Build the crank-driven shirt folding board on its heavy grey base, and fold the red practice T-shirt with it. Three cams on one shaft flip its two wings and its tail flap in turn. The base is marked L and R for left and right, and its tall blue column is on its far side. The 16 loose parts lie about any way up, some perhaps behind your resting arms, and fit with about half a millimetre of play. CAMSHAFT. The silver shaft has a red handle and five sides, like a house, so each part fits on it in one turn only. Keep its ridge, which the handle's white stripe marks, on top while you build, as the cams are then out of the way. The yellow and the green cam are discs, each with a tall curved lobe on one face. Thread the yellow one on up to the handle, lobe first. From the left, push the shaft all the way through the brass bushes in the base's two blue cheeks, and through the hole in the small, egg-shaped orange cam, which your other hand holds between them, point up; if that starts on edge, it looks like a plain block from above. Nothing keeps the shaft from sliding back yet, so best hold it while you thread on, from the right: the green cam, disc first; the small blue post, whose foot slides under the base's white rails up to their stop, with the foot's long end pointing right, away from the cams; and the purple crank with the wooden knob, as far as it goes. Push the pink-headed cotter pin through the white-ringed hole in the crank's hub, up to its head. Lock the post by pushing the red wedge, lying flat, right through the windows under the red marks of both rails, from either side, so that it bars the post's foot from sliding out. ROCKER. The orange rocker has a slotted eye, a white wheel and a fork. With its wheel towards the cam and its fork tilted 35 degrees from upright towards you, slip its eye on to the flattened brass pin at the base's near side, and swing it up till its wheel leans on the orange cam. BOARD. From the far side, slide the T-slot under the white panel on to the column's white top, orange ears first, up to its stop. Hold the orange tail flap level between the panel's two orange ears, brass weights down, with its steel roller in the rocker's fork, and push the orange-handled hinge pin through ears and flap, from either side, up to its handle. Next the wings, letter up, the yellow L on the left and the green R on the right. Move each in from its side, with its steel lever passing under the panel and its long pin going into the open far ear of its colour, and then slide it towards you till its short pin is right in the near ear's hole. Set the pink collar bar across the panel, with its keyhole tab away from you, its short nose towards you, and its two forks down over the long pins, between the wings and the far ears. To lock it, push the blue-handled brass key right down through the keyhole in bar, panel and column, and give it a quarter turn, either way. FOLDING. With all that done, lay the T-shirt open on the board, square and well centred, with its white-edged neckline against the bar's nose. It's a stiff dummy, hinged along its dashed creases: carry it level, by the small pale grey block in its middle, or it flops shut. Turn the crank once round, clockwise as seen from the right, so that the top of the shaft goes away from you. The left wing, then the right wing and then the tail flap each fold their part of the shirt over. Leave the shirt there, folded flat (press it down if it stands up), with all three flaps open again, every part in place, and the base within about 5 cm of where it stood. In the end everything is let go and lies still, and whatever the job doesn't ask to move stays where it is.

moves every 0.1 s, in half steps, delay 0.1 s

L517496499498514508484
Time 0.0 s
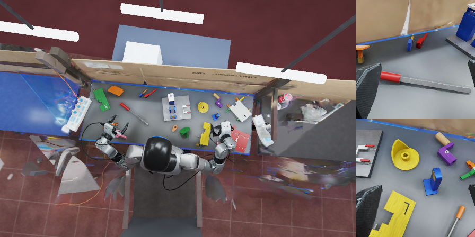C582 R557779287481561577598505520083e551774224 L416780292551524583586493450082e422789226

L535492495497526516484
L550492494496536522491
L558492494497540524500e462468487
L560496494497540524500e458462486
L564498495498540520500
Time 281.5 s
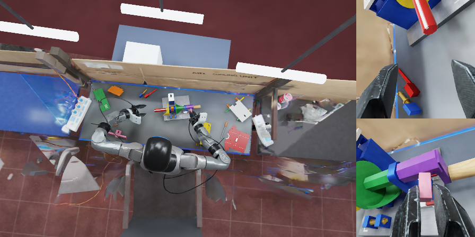C582 R519797308464539585585551512011e558761232 L448791309576557531480566428049e399743259

L433472560500508537500
L439478559498508537500
L449484562498506537500
L453488563500504537500
L466498561499506539500
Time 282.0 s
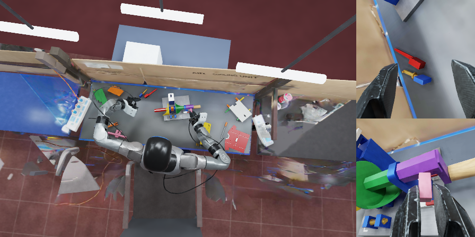C582 R519797308464539585585551512011e558761233 L439788320561577521454555431049e402747267

L472506561497506541500
R500500500500500500517 L486514556497506541500
R500500500500500500517 L491522552497506541500
R503494488500500500513 L500530542497504541500
R507492477 L508532536498504537500
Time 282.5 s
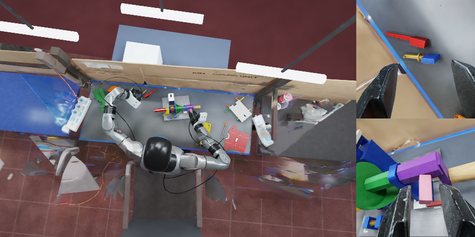C582 R519797308465538585585551512026e558760232 L439792330537592513432536436049e411751280

R505490474 L507524527499502527500
R502488478 L507520521500500521500
R504490480 L508514517500498515500
R504494480 L513510514503500511500
R503496482 L511506513504498509500
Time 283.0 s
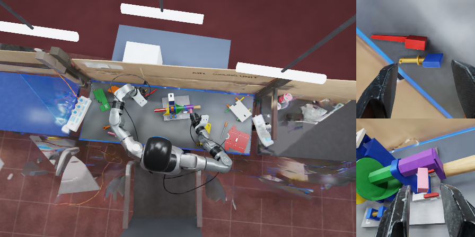C582 R521794303465538585586550513026e559756229 L442799333521597509424522440049e418752286

R501496484 L508502515504498507500
R502498486 L511500513
R499498489 L508498515503498503500
R501500490 L506496514503498503500e510486507
R501500488 L506498514503498505500e512484508
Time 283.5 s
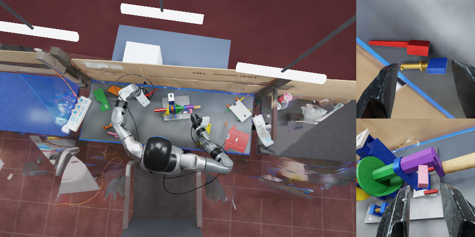C582 R522793301464538586585550514026e560753228 L444801333516598509421518441049e420753287

R501502488 L507498510
R501502490 L505498510
R498502493 L505492510
R498504493 L505490512505496497500
R498504493 L505488512505496497500
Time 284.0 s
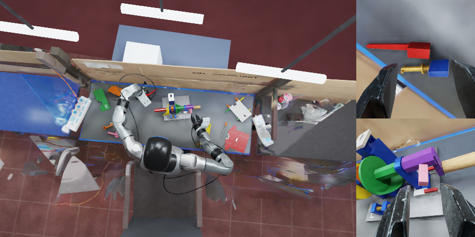C582 R522792300464537586585550514026e560752227 L445802333513599508420516441049e422752288

R500506494 L503488511505496497500
R500506494 L501488511505496497500
R500506494 L501488511
R500506494 L501488513505496497500
R500506494 L501488511503496497500
